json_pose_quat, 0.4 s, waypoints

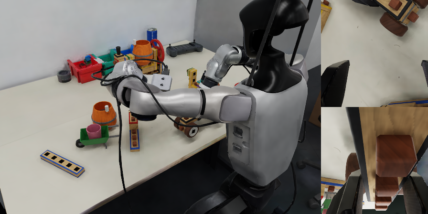R 208 33 76, -3 48 -88, -100 -1 3, 31. L 255 150 160, -6 -65 -76, -55 66 -51, 65. Camera -325 574 625, 67 -49 -57, -59 -81 0
{"right": {"position": [0.208, 0.033, 0.076], "rotation": [0.164, -0.684, 0.686, 0.188], "gripper": 0.031}, "left": {"position": [0.255, 0.150, 0.160], "rotation": [0.129, 0.262, -0.901, 0.322], "gripper": 0.065}}

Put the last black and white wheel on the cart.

{"right": {"position": [0.212, 0.034, 0.076], "rotation": [0.170, -0.683, 0.687, 0.182], "gripper": 0.000}, "left": {"gripper": 0.066}}
